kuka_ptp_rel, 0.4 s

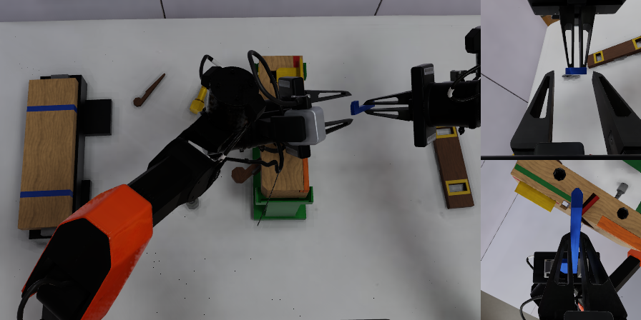R joints 9 109 -97 41 50 94, 381 -136 193, 22 81 -54, -86 -10 -50, 8. L joints -41 115 -86 -20 -36 41, 367 -90 221, 24 -95 -21, -86 -10 -50, 33. Camera 75 57 913, 30 0 -95, -2 -100 0

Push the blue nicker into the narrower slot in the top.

R: GRIP(0.0)
L: PTP_REL {A1 -1.03, A2 1.55, A3 -2.10, A4 0.51, A5 1.63, A6 0.11}
L: GRIP(34.0)
